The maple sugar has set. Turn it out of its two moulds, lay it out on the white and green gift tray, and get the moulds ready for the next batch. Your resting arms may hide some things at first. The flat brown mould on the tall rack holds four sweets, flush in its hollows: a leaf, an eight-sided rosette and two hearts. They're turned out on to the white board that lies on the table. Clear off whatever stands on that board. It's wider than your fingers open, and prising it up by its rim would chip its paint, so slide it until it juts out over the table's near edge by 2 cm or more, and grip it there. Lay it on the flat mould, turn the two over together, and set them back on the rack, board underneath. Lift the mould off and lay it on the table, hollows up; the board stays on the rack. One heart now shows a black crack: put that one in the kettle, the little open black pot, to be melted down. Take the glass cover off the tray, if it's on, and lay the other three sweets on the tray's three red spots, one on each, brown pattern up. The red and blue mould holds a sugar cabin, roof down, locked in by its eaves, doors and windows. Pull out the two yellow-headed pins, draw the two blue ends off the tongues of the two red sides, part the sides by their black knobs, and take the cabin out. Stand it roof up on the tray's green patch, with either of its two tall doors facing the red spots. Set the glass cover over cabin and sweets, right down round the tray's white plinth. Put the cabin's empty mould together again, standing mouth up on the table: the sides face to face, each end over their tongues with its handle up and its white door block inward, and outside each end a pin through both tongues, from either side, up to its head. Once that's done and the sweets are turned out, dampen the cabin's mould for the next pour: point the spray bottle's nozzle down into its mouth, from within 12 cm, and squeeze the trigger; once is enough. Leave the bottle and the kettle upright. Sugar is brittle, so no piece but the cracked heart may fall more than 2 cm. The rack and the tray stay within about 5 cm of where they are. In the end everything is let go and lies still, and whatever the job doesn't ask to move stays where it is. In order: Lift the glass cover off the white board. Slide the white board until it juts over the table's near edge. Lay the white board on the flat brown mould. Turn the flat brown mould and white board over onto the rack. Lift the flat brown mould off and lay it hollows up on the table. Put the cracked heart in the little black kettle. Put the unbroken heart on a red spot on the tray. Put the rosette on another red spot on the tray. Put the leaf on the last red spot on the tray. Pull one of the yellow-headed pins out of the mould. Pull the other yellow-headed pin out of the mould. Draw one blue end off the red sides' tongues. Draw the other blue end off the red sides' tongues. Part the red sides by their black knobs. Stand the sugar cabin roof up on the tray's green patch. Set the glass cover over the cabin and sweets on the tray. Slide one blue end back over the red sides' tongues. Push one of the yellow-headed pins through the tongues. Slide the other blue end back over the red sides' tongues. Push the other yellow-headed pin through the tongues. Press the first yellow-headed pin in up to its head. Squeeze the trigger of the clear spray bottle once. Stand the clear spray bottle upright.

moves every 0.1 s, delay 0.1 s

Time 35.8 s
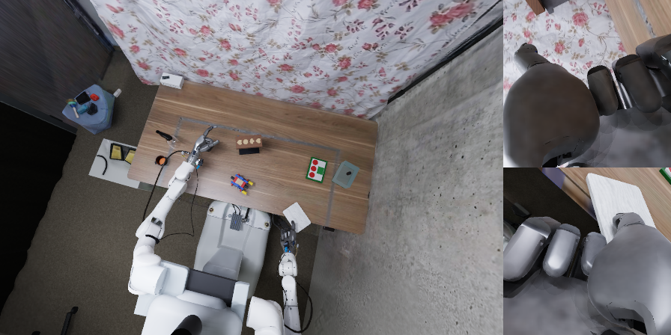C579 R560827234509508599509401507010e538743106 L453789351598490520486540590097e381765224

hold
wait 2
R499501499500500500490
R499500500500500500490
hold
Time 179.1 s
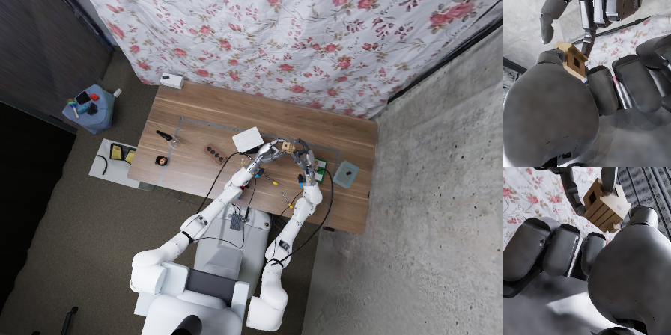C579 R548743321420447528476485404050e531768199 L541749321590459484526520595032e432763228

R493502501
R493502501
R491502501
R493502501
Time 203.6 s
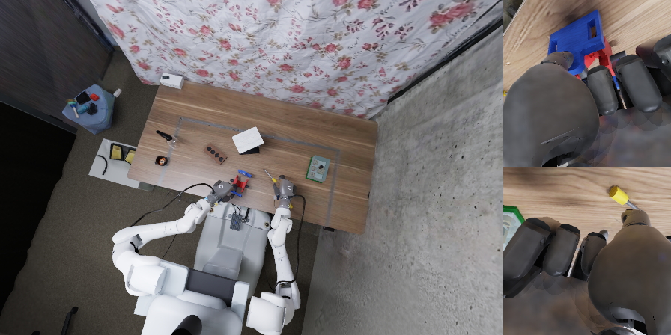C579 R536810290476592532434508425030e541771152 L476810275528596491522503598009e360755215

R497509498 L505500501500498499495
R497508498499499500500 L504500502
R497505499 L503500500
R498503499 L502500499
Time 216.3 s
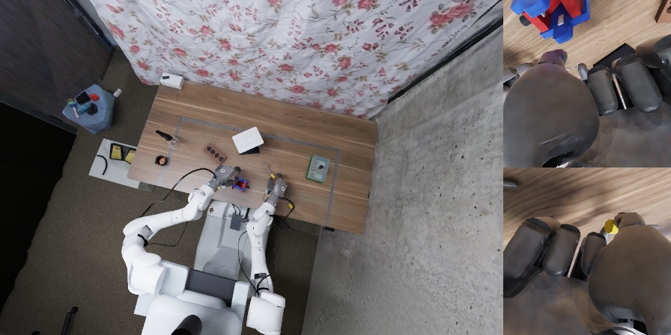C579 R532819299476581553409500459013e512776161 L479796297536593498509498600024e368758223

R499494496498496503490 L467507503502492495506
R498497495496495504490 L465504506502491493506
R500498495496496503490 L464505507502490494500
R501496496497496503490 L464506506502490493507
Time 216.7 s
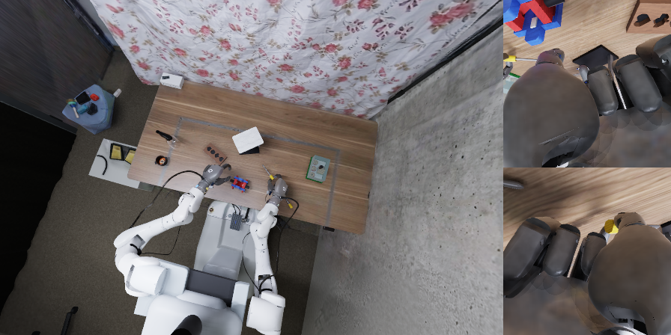C579 R530817297469582547412493453013e516776160 L467796301545589508496493600031e361757211

R499496496497495504490 L464505506503490492506
R500496496497496504490 L464506506502490493500
R500496497497496504490 L465507505502490493507
R499497496497495504490 L463505507503490493507
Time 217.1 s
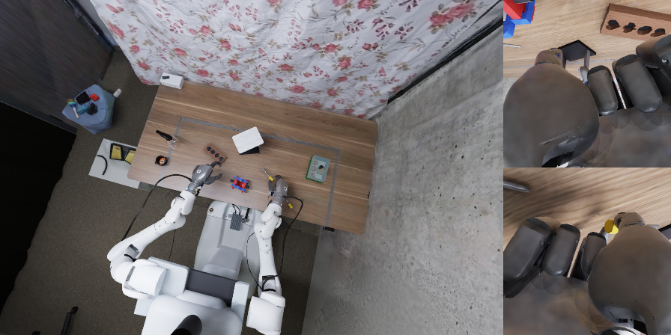C579 R529817295461583541416486448013e521776159 L455796305553582519482489598037e357756198

R500497496498495503490 L466506506502491493500
R500496496497495503490 L465505507502490493507
R499497495496495504490 L463504508503489492506
R501496497497496504490 L466504507502490493500
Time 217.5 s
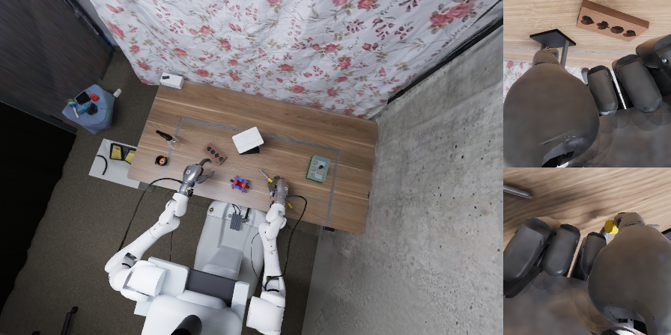C579 R528817292453582533421478443013e526776159 L442795309559575530468487594045e356756188

R501497497497496504490 L466505507502490493507
R500497497497495504490 L464502510503490492507
R500496497498496503490 L466503509503490492500
R500496497497496503490 L465502509503490493506
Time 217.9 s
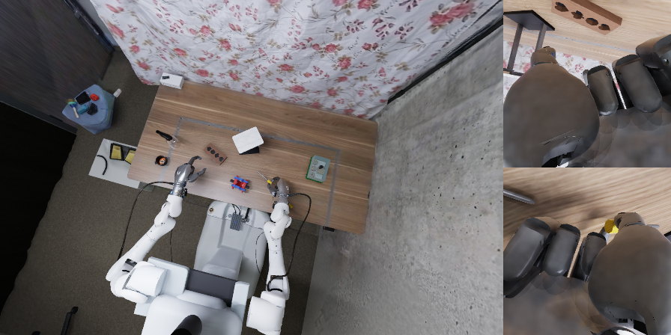C579 R527816290446580526426470439013e530775160 L429795313562566542455487588052e358757180

R498497496496495504490 L464502509503489492506
R500497497497495504490 L466501509503490493500
R501498496497495504490 L467502509503490492507
R500498496497495504490e505499504 L464501510504490491507
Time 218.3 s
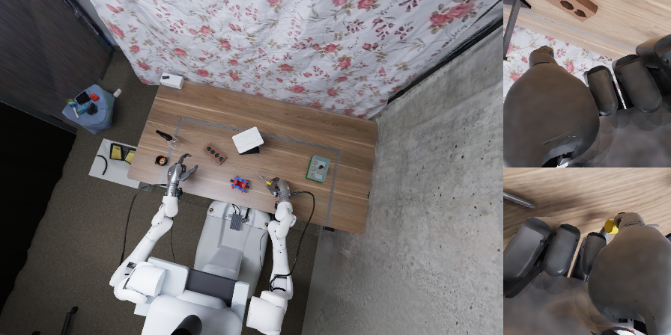C579 R526816288440578517433462436013e534774162 L416795316563557553442489581058e362759175

R501498497497496503490e504499505 L466501510504490493500
R500498497497496503490 L465500511504490493506
R499498496496495504490 L465498512504489491506
R500498496497496504490 L466499511503490492500
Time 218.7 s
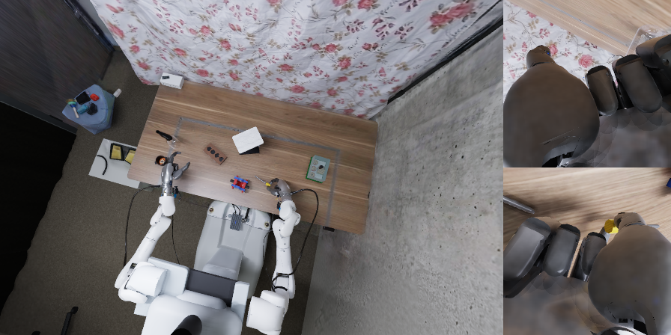C579 R524816286435575509440456434013e537773163 L403795320561547564430492571066e366761174

R501498497497496504490 L468498511504490493517e507505504
R499499495496495504490 L465497512505489492517
R500498497497495503490 L468498511504491493507
R500498497497495503490 L467498512504490492500
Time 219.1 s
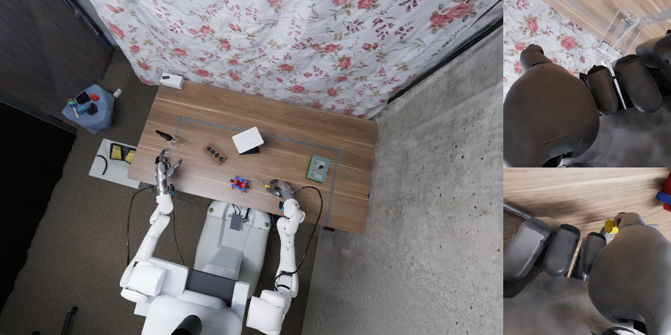C579 R523815284430571500447449432013e540772165 L391795325556537574421497561083e369764175

R499499496496495504490 L464497513504489492500
R500499496497496504490 L467497512504490492500
R499501498497496503490e515494505 L472497512504492493500
R497503498497496503490e516493505 L477498513503493494500
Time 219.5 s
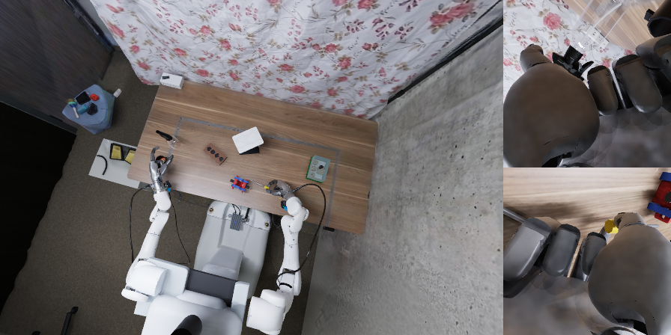C579 R522815282426567492455442432013e543771168 L378795329549527583414504550083e373767178

R497504498498497502490 L481498512503493496500
R497503498498498502490 L486497509502495497500
R496504500 L493499509501497498500
R496505501e508496502 L497500510
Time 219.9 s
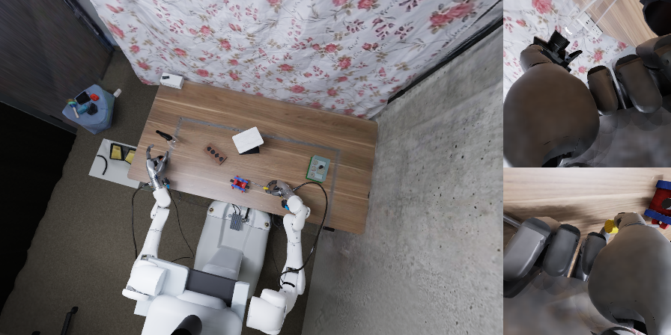C579 R522816281424564488459439432013e547769169 L372795333544522587410507544083e376769182

R495505501e509496501 L500501510501499499500
R497505500499498500490 L501501509
R496504501 L501500508
R497504501 L500500508501499499500
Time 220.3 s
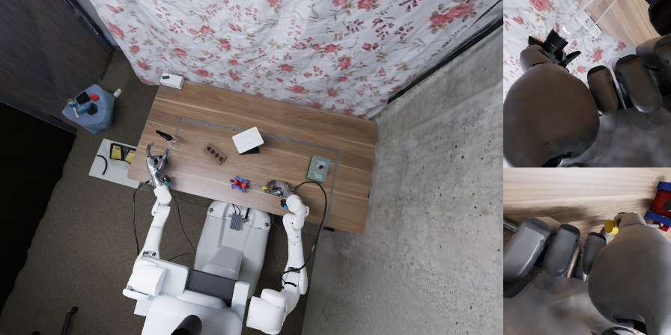C579 R520818282424564486460438432013e549768170 L372795336544521587410508543083e377770185

R496504500 L500500508
R497502501 L500500505
R498501500 L500499502
hold
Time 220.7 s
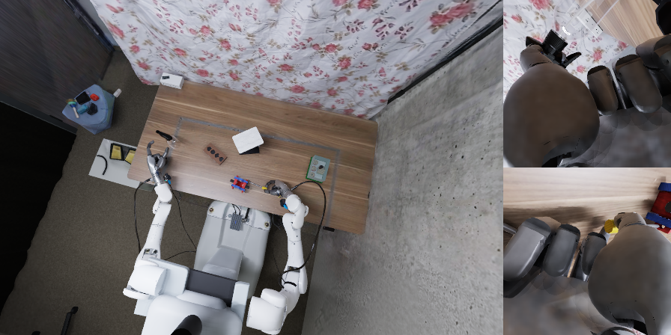C579 R520819282424564486461438432013e549768170 L372795339543520588410509542083e378771188

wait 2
R498500500
R498500500500501500490
R495500501
R493501501
R491500502
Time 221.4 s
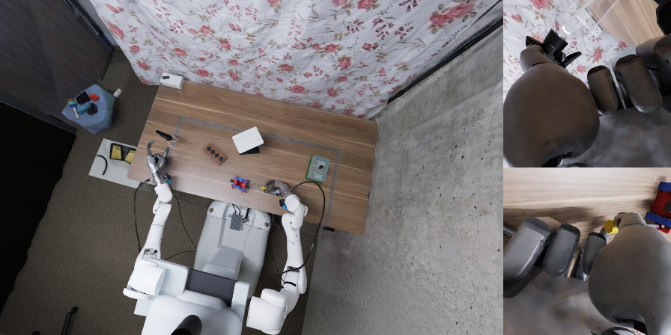C579 R518820282424564486460438432013e548769170 L372795339543520588410508542083e378771188

R492499504
R492499505
R493499504
R495500502e504498502
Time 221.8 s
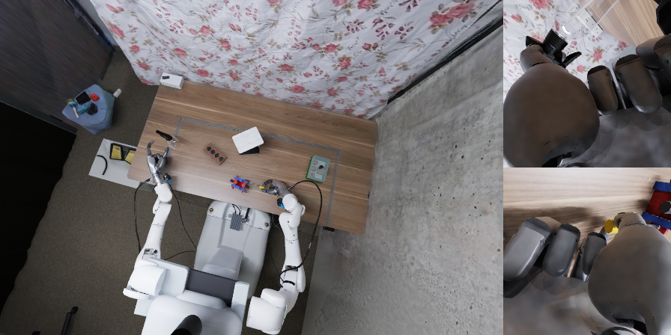C579 R515820283424564486460438432013e547769171 L372795339543520588410508542083e378771188

R495500502e504498502
R495500502
R495500502
R497500501
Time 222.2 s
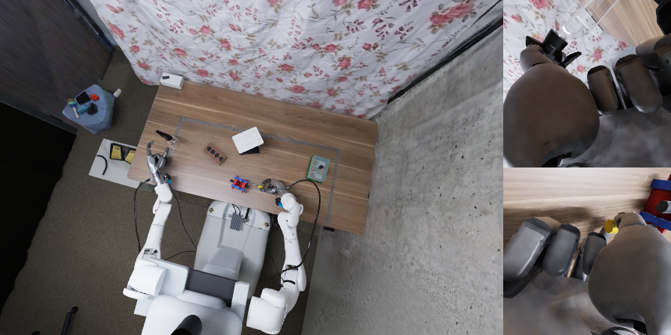C579 R513820284424564487460438432013e548769172 L372795339543520588410508542083e378771188

hold
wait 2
R495499503
R490499505
R486499507
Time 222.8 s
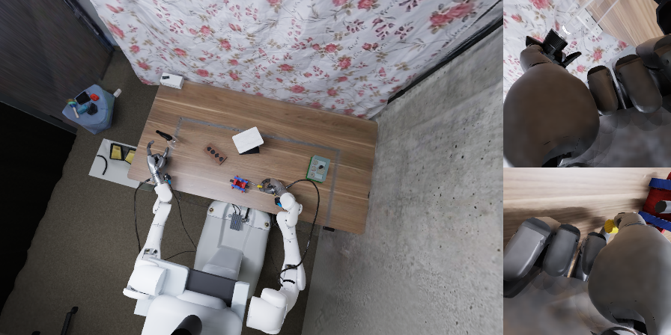C579 R512820284424564487460438433013e547769173 L372795339543520588410508542083e378771188

R486499506
R489500505
R491500504
R493500504
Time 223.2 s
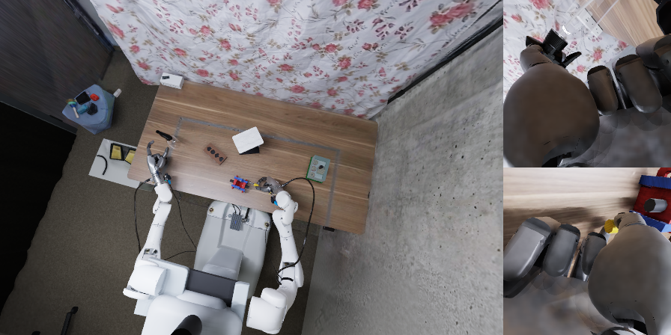C579 R507819287424564486460438432013e545770176 L372795339543520588410508542083e378771188

R493500504
R493500503
R493500503
R495499503
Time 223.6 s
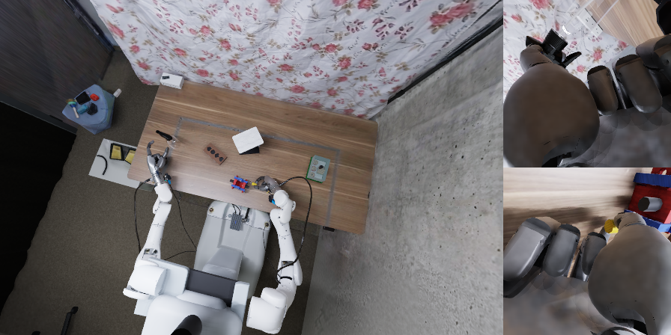C579 R504820288424564486460438432013e544770177 L372795339543520588410508542083e378771188

R498499502
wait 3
R499500501
R497500502500499500490
R494500502
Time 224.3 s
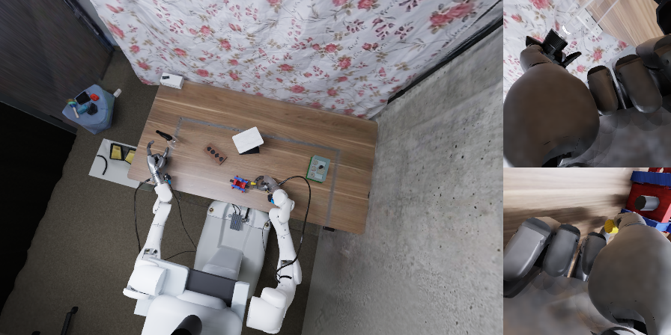C579 R503819289424564486460438432013e543770178 L372795339543520588410508542083e378771188

R493500502
R492500503
R493500504
R496500502
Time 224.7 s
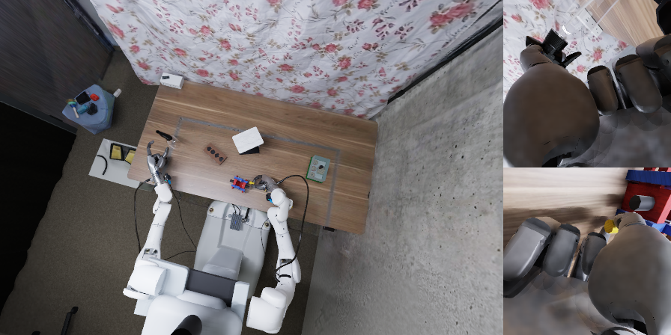C579 R501819290424564486461438432013e543770179 L372795339543520588410508542083e378771188

R496500502500498500490
R496500503
R496499502
R498500501
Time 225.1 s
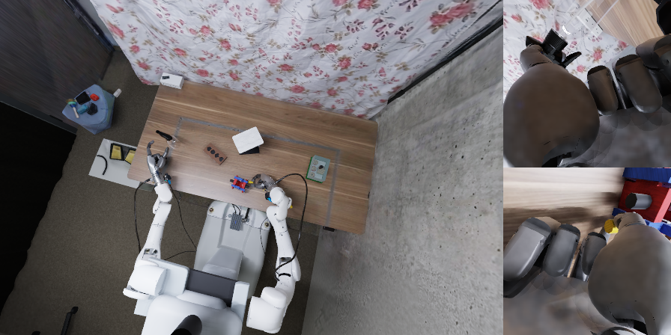C579 R499819291424564485462438431013e542770181 L372795339543520588410508542083e378771188

hold
hold
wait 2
R499500500500499500514
R499500500500499500514
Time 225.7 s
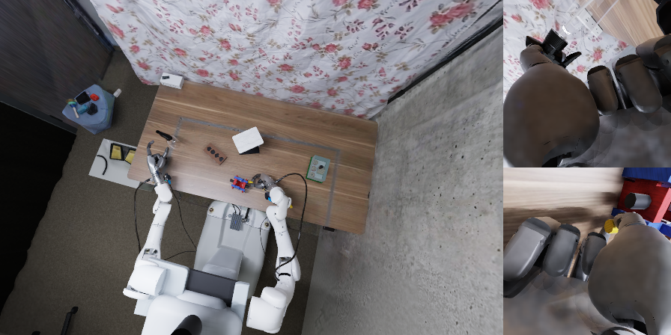C579 R499819291424564484462438431013e542770181 L372795339543520588410508542083e378771188

R500500499500500500511
hold
hold
hold
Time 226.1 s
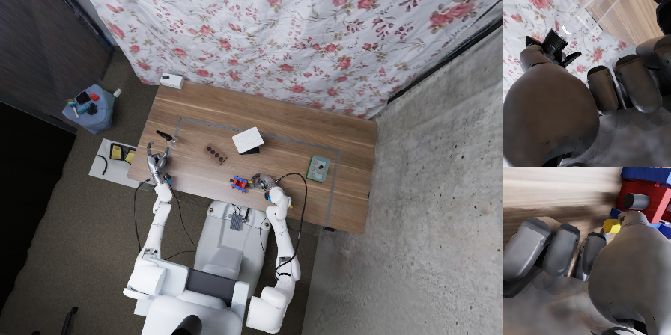C579 R499819291424564484462438431021e542770181 L372795339543520588410508542083e378771188

hold
R509487502
R518473504
R517465507505499498509
R510465506509499496509
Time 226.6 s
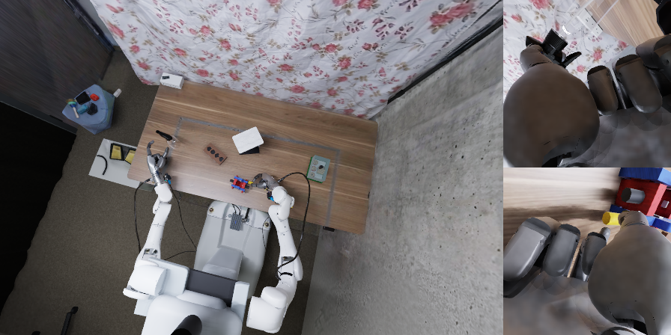C579 R502814291425564484462438431023e545769182 L372795339543520588410508542083e378771188

R493472500513497494512
R482479496515497492509
R473485492516496492515
R469487491517495492512
